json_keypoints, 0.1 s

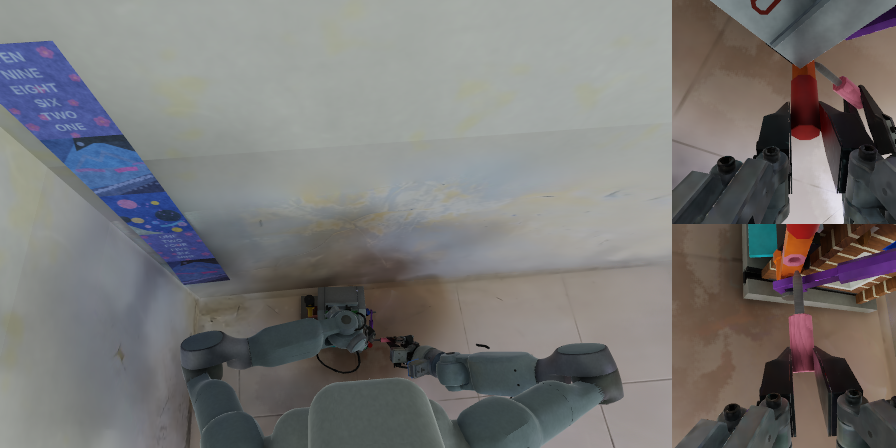R 295 -147 100, 46 47 -75, 87 -5 50, 14. L 280 -79 149, -1 -28 -96, 61 -76 22, 17. Camera 64 36 1572, 41 -3 -91, -8 -100 -1
{"right": {"points": [239.6, -204.2, 190.5, 280.1, -146.5, 91.9, 309.3, -148.1, 108.6]}, "left": {"points": [280.3, -44.5, 264.5, 290.7, -92.5, 153.5, 268.3, -64.7, 145.4]}}

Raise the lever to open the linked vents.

{"right": {"points": [239.4, -204.2, 190.4, 285.9, -146.8, 95.3, 303.2, -147.8, 105.2]}, "left": {"points": [285.1, -46.6, 267.6, 291.6, -87.7, 154.5, 277.8, -71.3, 149.9]}}
